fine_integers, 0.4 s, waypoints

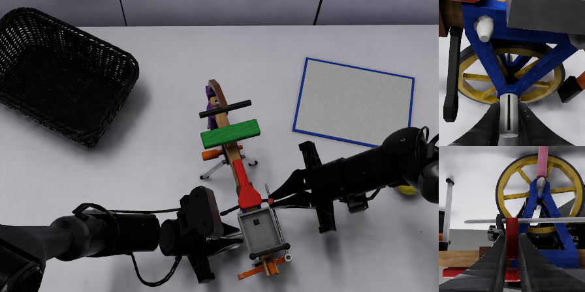R 294 -78 112, -12 79 -61, -98 -17 -2, 9. L 250 -5 49, 15 -81 -57, -96 -25 10, 13. Camera 28 14 931, 40 0 -92, 1 -100 0
29422,-7822,11218,-18359,15273,8883,869,24972,-550,4854,18768,-13725,8896,1347

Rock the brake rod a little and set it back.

29277,-7907,11126,-18381,15311,8866,2240,25359,-441,4857,18859,-13709,8973,0
